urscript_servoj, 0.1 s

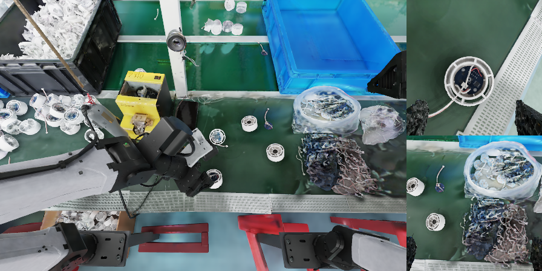R joints -13 77 100 -84 -7 -12, 277 -348 319, 48 2 -88, 2 -100 -1, 94. L joints -48 88 45 -16 22 -4, 180 5 72, 3 -61 -79, -79 -50 36, 72. Camera 52 -2 565, 45 1 -89, 1 -100 -1
servoj([-0.2217, 1.3481, 1.7398, -1.4737, -0.1191, -0.2117]) # right
rq_move(0) # right
servoj([-0.8452, 1.5278, 0.7853, -0.2812, 0.3870, -0.0693]) # left
rq_move(61) # left

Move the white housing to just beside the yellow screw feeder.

servoj([-0.8550, 1.5642, 0.7810, -0.2441, 0.3850, -0.0728]) # left
rq_move(60) # left
